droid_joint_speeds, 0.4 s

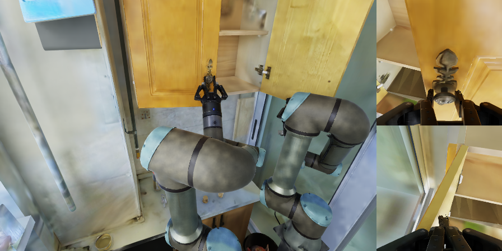R joints 31 -87 143 -299 -66 39, 342 -315 729, 56 -15 81, 26 97 0, 1. L joints 41 -98 127 -259 -69 24, 417 85 851, 67 -21 71, 30 95 0, 35. Camera -269 436 1055, 82 -31 -49, -35 -94 0

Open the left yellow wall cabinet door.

[0.00, 0.00, 0.00, 0.00, 0.00, 0.00, 1.00, 0.01, -0.08, 0.07, 0.03, -0.06, -0.07, 1.00]
